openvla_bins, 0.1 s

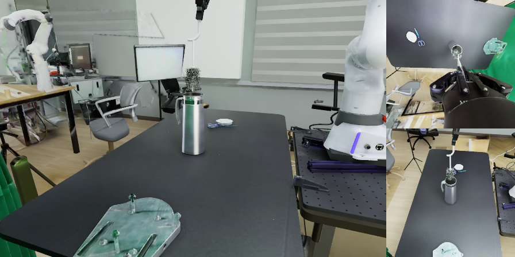R 23 -401 832, -17 95 26, -25 21 -95, 12. Camera 391, 0 -95 -32

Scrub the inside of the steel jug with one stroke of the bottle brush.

129 138 131 128 128 128 0
